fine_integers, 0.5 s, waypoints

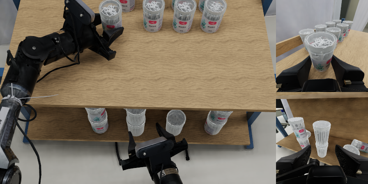R 306 -12 171, 90 26 -35, 27 -96 -2, 66. L 527 61 327, 61 -71 -35, -76 -65 -2, 47. Camera 5 20 989, 45 -2 -89, -5 -100 0
30613,-1211,17077,-24211,-3214,-16832,6598,52736,6072,32670,20442,-9638,14264,4736

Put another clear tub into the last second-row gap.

30920,-838,16458,-24336,-3094,-16925,6666,52938,6036,33118,20349,-9423,14296,384
